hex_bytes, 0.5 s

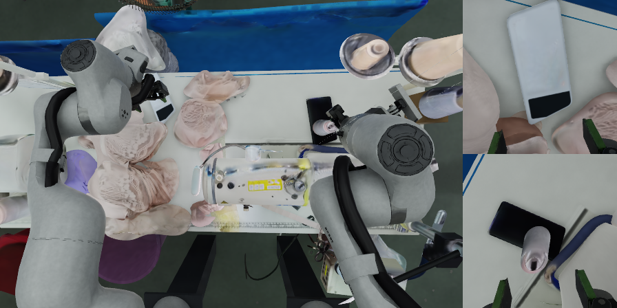R 243 713 27, 10 99 12, 65 3 -76, 66. L -299 820 108, 4 99 -13, 93 2 37, 78. Camera 909, -6 100 -6, 100 6 0

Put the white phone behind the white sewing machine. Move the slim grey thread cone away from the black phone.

7D57C09247B373F8F63E88678369757EA7757BD1B3
